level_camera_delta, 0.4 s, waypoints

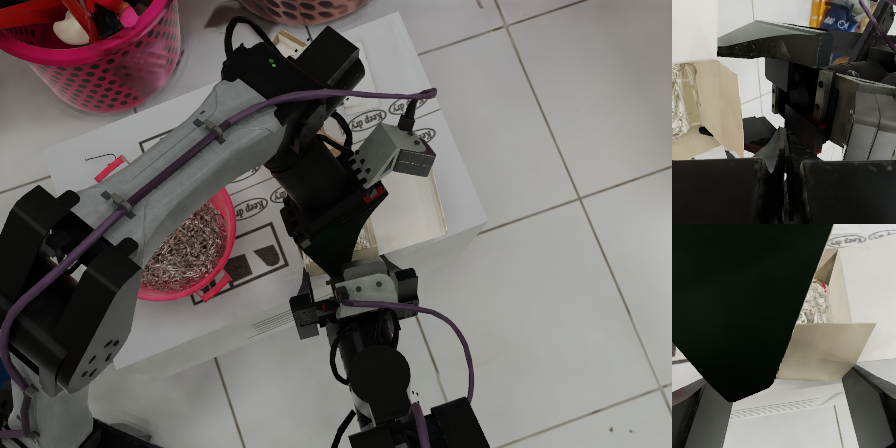R 8 941 162, -24 25 94, 97 0 24, 82. L 5 850 146, 53 68 -51, 24 -70 -68, 0. Camera 966, 0 98 22, 100 0 0

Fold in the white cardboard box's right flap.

R500500500500500500495 L500520493498498501500
